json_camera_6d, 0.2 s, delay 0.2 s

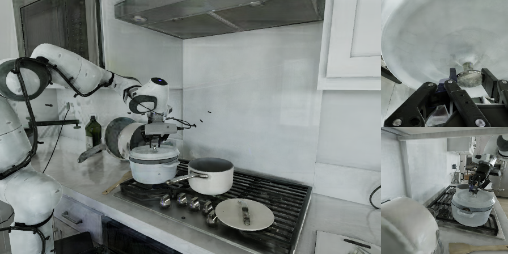R -176 88 1110, -14 80 59, -96 4 -27, 36. Camera 489, 0 -99 -17
{"arm": {"position": [-0.176, 0.088, 1.110], "rotation": [0.238, 0.602, -0.762, -0.962, 0.036, -0.271], "gripper": 0.036}}

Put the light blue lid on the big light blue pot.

{"arm": {"position": [-0.183, 0.083, 1.122], "rotation": [0.241, 0.618, -0.748, -0.957, 0.022, -0.290], "gripper": 0.000}}
